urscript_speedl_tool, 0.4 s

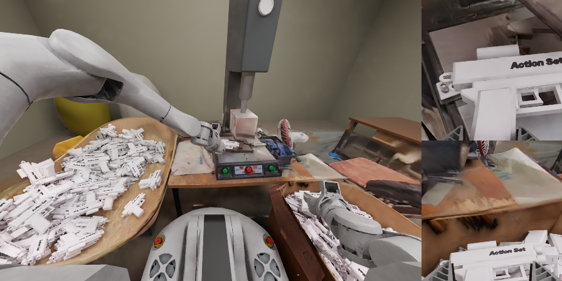R 475 498 382, 45 54 71, 89 -24 -38, 65. L 59 438 668, 27 66 70, 94 -1 -35, 42. Base. Camera 581, 1 49 87, 100 -1 0

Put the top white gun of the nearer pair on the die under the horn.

speedl(in_tool([0.000, 0.000, 0.000, 0.00, 0.00, 0.00]), a=5) # right
rq_move(116) # right
speedl(in_tool([0.048, 0.072, 0.063, -0.16, 0.05, 0.12]), a=5) # left
rq_move(255) # left
set_base([0.000, 0.000, 0.000])
